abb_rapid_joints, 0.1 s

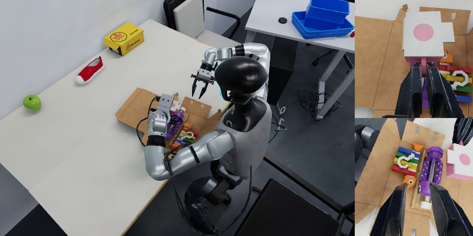R joints -86 -84 71 -17 51 -1 65, 222 -70 183, -17 72 -68, 89 40 21, 26. L joints -58 72 -32 -29 -66 57 -26, 265 58 147, 23 -70 -68, -95 -32 1, 5. Camera -145 516 958, 37 -46 -81, -78 -63 0
T_ROB_R: MoveAbsJ [-85.7,-84.0,71.1,-17.4,51.1,-0.8,64.9], vmax, fine, tool0;
T_ROB_R: g_MoveTo 26.1;
T_ROB_L: MoveAbsJ [-58.2,71.7,-31.6,-29.1,-65.8,56.6,-26.1], vmax, fine, tool0;
T_ROB_L: g_MoveTo 4.7;

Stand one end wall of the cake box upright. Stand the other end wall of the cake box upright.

T_ROB_R: MoveAbsJ [-80.8,-91.8,69.9,-20.2,48.0,-16.5,63.5], vmax, fine, tool0;
T_ROB_R: g_MoveTo 30.0;
T_ROB_L: MoveAbsJ [-57.3,69.6,-31.9,-31.5,-68.0,58.9,-20.5], vmax, fine, tool0;
T_ROB_L: g_MoveTo 0.0;
